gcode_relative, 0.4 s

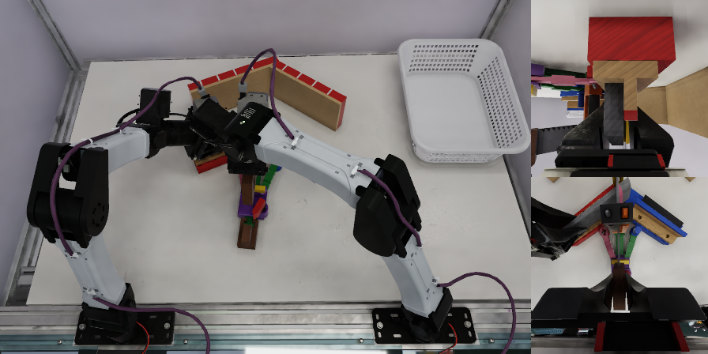R 302 43 136, 53 -5 -85, -11 -99 -1, 22. L 412 126 66, 35 -79 -50, 92 40 0, 22. Camera -177 -14 929, 50 3 -87, 0 -100 -3

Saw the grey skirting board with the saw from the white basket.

T1 G91 G1 X-9.9 Y1.2 Z0.2 A-0.2 B0.5 C0.3 S0.0
T2 G91 G1 X0.0 Y0.0 Z0.0 A0.0 B0.0 C0.0 S0.0
